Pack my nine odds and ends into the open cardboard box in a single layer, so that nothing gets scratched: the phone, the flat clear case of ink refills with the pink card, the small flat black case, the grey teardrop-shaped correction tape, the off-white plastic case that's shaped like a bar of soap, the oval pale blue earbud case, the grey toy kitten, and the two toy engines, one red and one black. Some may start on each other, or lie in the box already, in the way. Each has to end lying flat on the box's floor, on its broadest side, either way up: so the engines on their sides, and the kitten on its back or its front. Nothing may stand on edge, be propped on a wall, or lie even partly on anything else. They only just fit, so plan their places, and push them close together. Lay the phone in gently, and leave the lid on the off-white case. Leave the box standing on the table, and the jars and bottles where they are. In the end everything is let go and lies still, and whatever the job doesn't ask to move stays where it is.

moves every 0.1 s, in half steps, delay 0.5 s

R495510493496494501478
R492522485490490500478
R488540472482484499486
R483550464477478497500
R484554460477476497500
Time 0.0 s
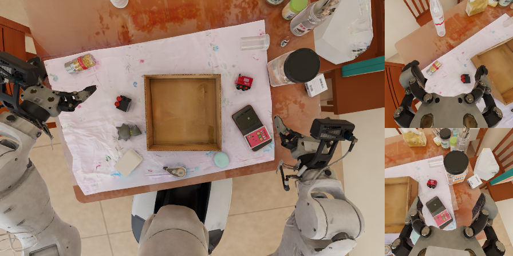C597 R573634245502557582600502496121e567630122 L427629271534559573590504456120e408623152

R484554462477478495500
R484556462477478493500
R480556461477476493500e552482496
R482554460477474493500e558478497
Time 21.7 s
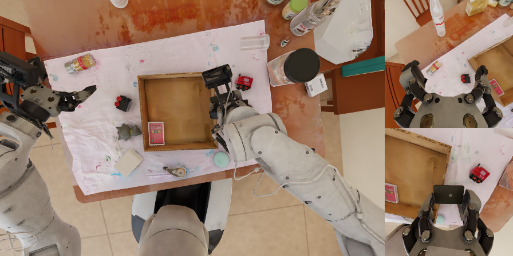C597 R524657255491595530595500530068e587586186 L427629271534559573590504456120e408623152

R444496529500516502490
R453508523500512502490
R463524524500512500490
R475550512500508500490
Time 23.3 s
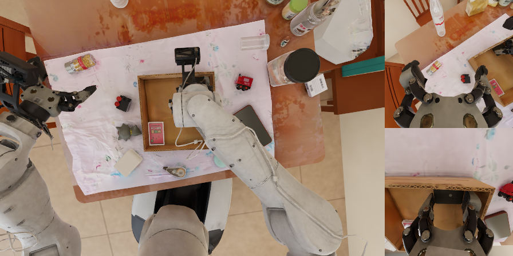C597 R503674267498595532600500509067e556597191 L427629271534559573590504456120e408623152

R503504510
R503504506
R498504502
R498502502
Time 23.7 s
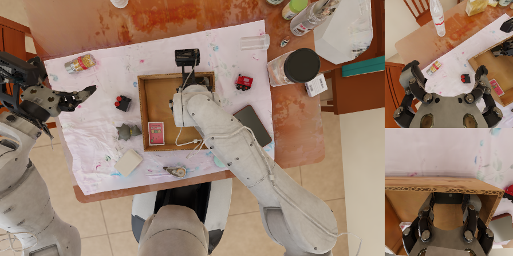C597 R503676267498595532600500509067e555598191 L427629271534559573590504456120e408623152

R496502501
hold
hold
hold
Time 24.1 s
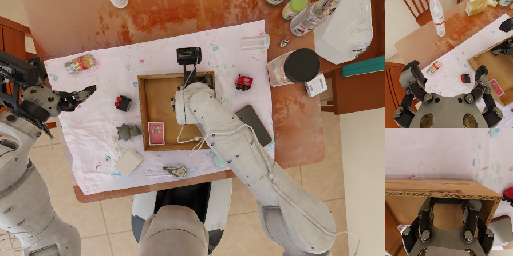C597 R504677269498595532600499509067e554598191 L427629271534559573590504456120e408623152

hold
hold
hold
hold
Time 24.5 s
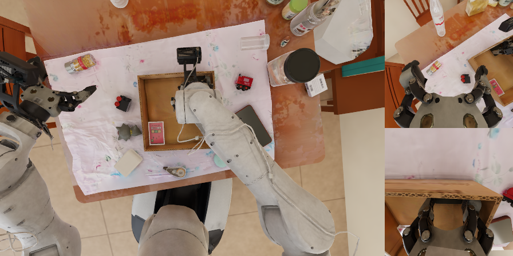C597 R504677269498595532600500509067e554598191 L427629271534559573590504456120e408623152

hold
R500500500500500500514
R500500500500500500506
hold
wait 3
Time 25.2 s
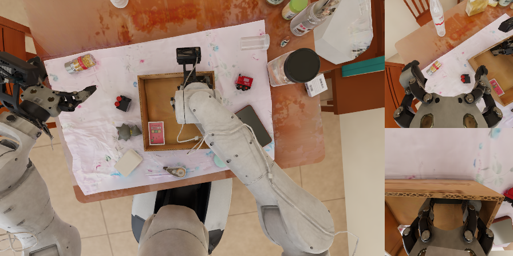C597 R504677269497595532600500509068e554598191 L427629271534559573590504456120e408623152

hold
R500488500 L501508492492504503460
R500476500 L501516482485506506460
R502454502 L502526473478512513460
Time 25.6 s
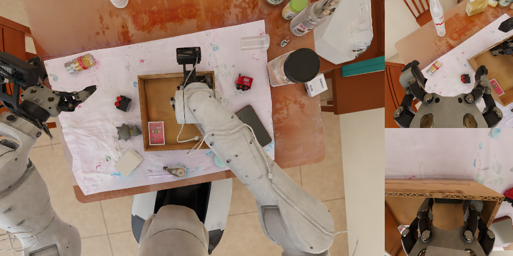C597 R504677269497595532600500509073e554598191 L427629271534559573590504456120e408623152

R505440503 L505534465472514516466
R508430501 L503530469474514516478e436468518
R514426496500496498500 L504524475478512513490e430462517
R518424495 L498526474480510515500
R512448500 L502518484487506508500
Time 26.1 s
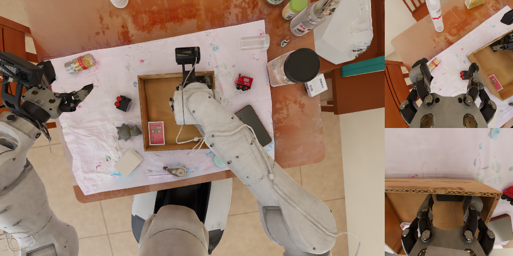C597 R503675268497595531600500509073e555597192 L427632268534565567588503453084e405622154

R530476483498492500500 L502516484487506508500e455468513
R551490464492486499500 L501520478483508511500e442456519
R569490459491486497500 L498526474480512515500
R541492476496492499500 L502518484487508510500
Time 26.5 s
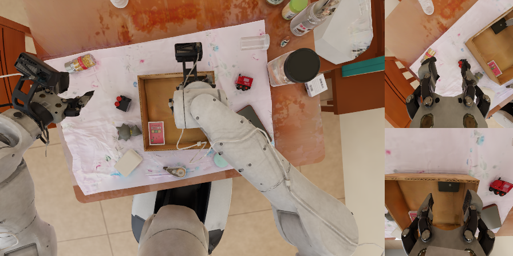C597 R504661267497595531600500510073e561592193 L427637262532579552583503445056e395617157

R541502474496490499526 L502514486489506510500e464464517
R551508462491486497526 L501520478484508513500e455454525
R566512456489486496516 L496524476482510515500
R544508469493490497500 L500516484487506510500
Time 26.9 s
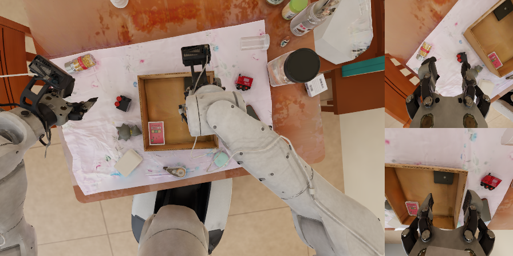C597 R513656262495596527598500518073e571589192 L428642256528588539579501439056e386610161

R544508469495490497500 L502516484487506510500e475464524
R553510460493486497500e552476480 L501520480486508512500e470456531
R566514452490486498500e557472475 L496524476484510517500
R550506472495490497500 L499516482487506510500
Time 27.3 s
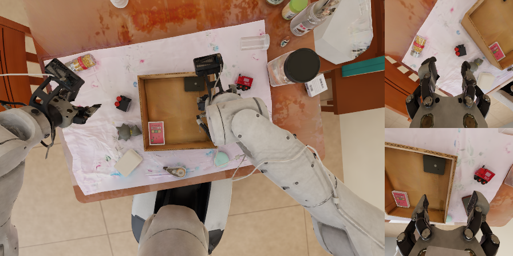C597 R522657255494597521596500527098e581588189 L428645253523593529576501435056e381604165

R546510473495490497500 L502514484487506510500e488470528
R549516464493486495500 L503520479486508512500e482452539
R563522458491486495500 L499522478484510517500
R544516469495490497500e530480483 L498516486488506512500
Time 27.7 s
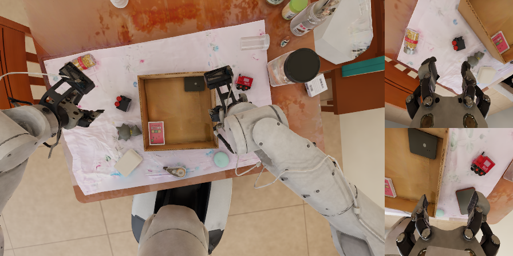C597 R531659247493599516594501535098e590586185 L428649248517597518573500431056e377598170

R544520469495492497500e528478484 L499510490491504509500e496472525
R546520471495490495500 L497508490493504507500e493472523
R548522471495490495500 L499508492495504507500
R537518474495492497500 L499508494495504507500
